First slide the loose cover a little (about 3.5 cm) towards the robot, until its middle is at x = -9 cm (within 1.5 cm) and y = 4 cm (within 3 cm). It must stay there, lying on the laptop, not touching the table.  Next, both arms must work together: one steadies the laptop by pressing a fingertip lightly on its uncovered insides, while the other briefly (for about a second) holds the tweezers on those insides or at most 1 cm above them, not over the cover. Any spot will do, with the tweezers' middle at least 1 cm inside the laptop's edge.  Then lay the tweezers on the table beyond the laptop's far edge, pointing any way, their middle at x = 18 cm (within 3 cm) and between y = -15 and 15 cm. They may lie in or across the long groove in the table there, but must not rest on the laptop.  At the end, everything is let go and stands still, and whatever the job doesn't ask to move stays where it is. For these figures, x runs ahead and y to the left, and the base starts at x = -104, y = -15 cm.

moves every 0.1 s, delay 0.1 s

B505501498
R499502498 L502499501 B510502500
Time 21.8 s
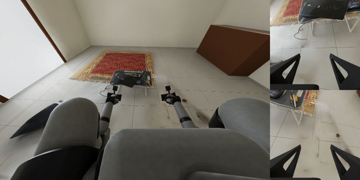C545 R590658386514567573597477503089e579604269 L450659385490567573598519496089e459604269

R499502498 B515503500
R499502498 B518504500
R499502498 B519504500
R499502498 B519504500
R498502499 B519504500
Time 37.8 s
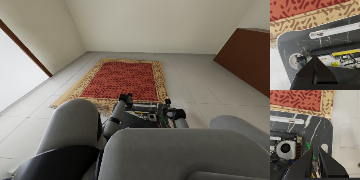C545 R575662339507585552599490503014e572610235 L488667355507595530596502472000e466606267

R494504474496501501500 L506501495497501500500
R492502470495501502500
R489502463494501503500
R492504472495501502500 L500501498
R493503473496501501500
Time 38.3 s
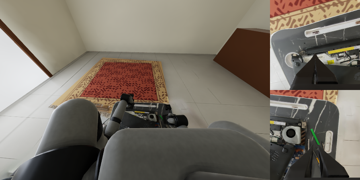C545 R571664325504589545600494502014e569609226 L491668354508596527596500471000e467606268

R492502471495501501500
R490502470495501502500
R491504473495500502500
R495500485
R501500488498500499500
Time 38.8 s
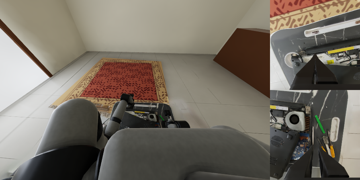C545 R566666311501593537600498501014e570607217 L491668353508596527596500471000e467606268

R499499489
R498500488499500501500
R500500490
R500499493499500500500
R499499492
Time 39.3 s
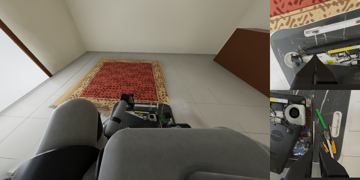C545 R565666306500594535600499501014e575604215 L491668353508596526596500471000e467606268

R498498493499501500500 L501498502
R498498492 L501498503
R499497495499500500500 L501498503
R499497498 L501497503
R500497500 L501496503
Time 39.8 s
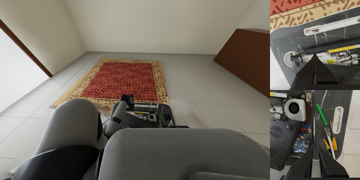C545 R565668303500594533600500501014e575604213 L491670353507597525596500471000e467606268

R500498500 L501497503
R500498500 L501498503
R500497500 L501498503
R500497500 L501497503
R499497500 L501497503
R500497501 L501497503
R500498500 L501497503
R500498500 L501497503
R500497500 L501498502
R500497501 L501498501
R500497501
R500497500
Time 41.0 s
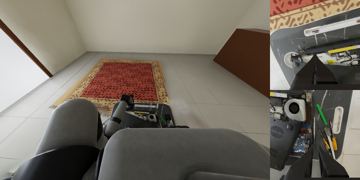C545 R565668303500595533600500501014e575604213 L491670353508596526596500471000e467606268

R500498500 L500498501
R500497500
R500497501
R500497500
R499501506499499504485 L503508500
R498504512499498508485 L505517501
R500506517498497510500 L504519497
R500506517498497510500e504505518 L502514496
R500506516498497511500e504504518 L501508493
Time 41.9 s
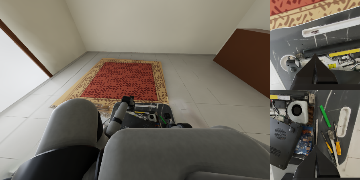C545 R564670307488595530599511504000e577605217 L492675354507596527596501471000e468606268

R500507516498498511500 L501506487
R500507513499498508500 L500504483
R500506510500498506500 L498501484
R500506506500499503500 L496501483
R501507503 L497502482
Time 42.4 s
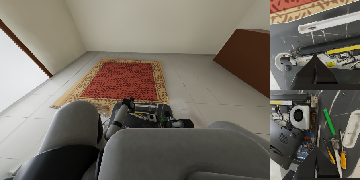C545 R563675312474593527597525507000e580606224 L493676349509596528596500471000e468608264

R500505504 L497503481
R498505502 L497503482
R498504501e507497503 L498503484
R499502501e507497502 L498504488
R501502500 L498504488
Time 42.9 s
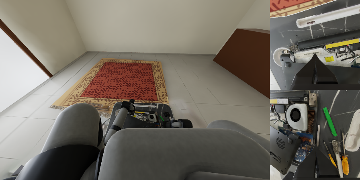C545 R563678313473593527596526506000e581606226 L493676345508595529596500471000e468609259

R501503501 L497503486
R500503500 L497504484
R499503501 L498504485
L498504488
L497504490
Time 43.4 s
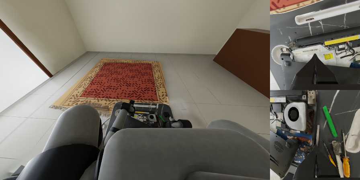C545 R563680313473593527596526506000e582606226 L493676342508595529596500471000e467609256

R500498501 L497503492
L497503493
L497503493
L497503493
L497503493
L497503493
L498502494
L499501496
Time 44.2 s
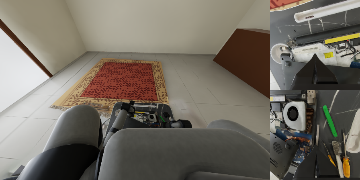C545 R563680313474593526596526506000e582606226 L493677341508596528596500471000e467609256

L500500498
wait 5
R500501500 L500497501
R500503500 L500494504
R500504500 L501493508
R501505499 L502493511
